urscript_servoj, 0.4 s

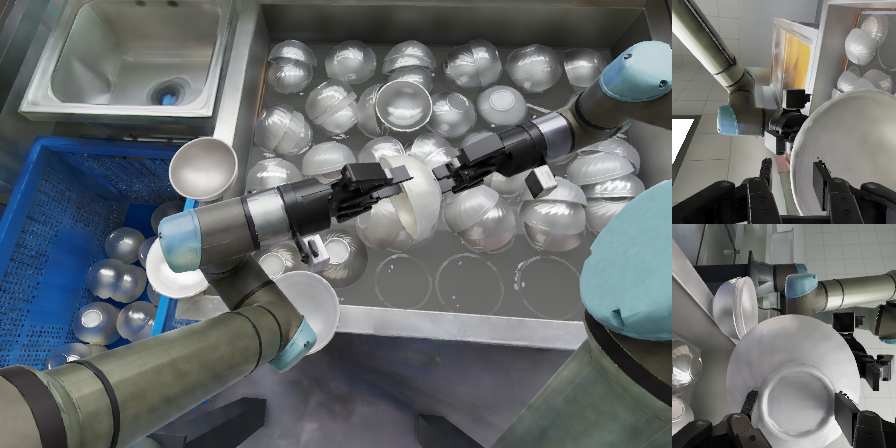R joints 71 -49 80 -37 -44 -85, 521 -163 339, -42 91 -7, -2 6 100, 63. L joints 45 -61 125 -234 -110 -86, 485 -92 408, 41 -89 -18, -7 17 -98, 37. Camera 246 -47 901, 32 7 -94, 7 -100 -5
servoj([1.2410, -0.8619, 1.3984, -0.6502, -0.7649, -1.4765]) # right
rq_move(72) # right
servoj([0.7900, -1.0617, 2.1807, -4.0754, -1.9231, -1.4936]) # left
rq_move(149) # left

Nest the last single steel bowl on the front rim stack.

servoj([1.2411, -0.8618, 1.3982, -0.6493, -0.7651, -1.4763]) # right
rq_move(188) # right
servoj([0.7813, -1.0480, 2.1611, -4.0690, -1.9112, -1.4968]) # left
rq_move(254) # left
